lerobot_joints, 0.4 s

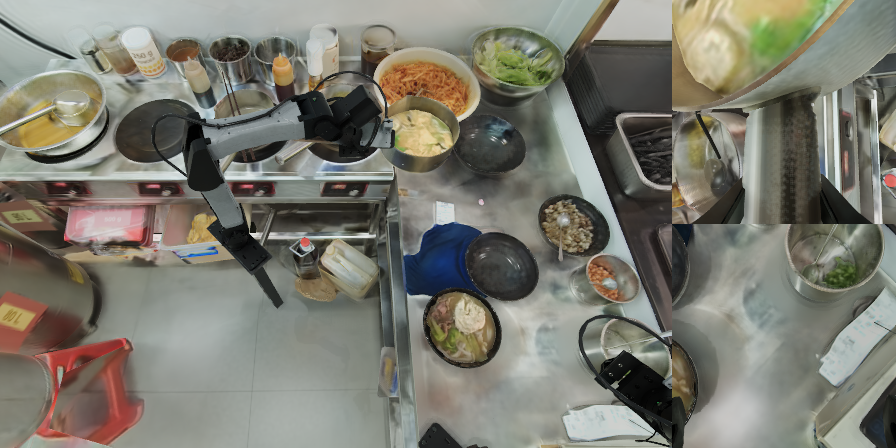R joints -14 77 98 -84 -6 -12, 275 -449 313, 48 -1 -88, 0 -100 1, 98. L joints -27 90 89 -54 -18 33, 383 267 253, 63 3 -78, -62 -58 -53, 32. Camera -88 -91 965, 31 31 -90, 70 -72 0
{"right_j1.pos": -13.6, "right_j2.pos": 76.5, "right_j3.pos": 98.1, "right_j4.pos": -83.5, "right_j5.pos": -6.0, "right_j6.pos": -12.2, "right_grip.pos": 100, "left_j1.pos": -26.9, "left_j2.pos": 90.3, "left_j3.pos": 89.2, "left_j4.pos": -53.7, "left_j5.pos": -18.3, "left_j6.pos": 32.7, "left_grip.pos": 32}

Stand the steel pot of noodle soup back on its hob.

{"right_j1.pos": -13.6, "right_j2.pos": 76.5, "right_j3.pos": 98.1, "right_j4.pos": -83.5, "right_j5.pos": -6.0, "right_j6.pos": -12.2, "right_grip.pos": 100, "left_j1.pos": -24.8, "left_j2.pos": 79.3, "left_j3.pos": 77.4, "left_j4.pos": -54.0, "left_j5.pos": -21.1, "left_j6.pos": 28.5, "left_grip.pos": 0}
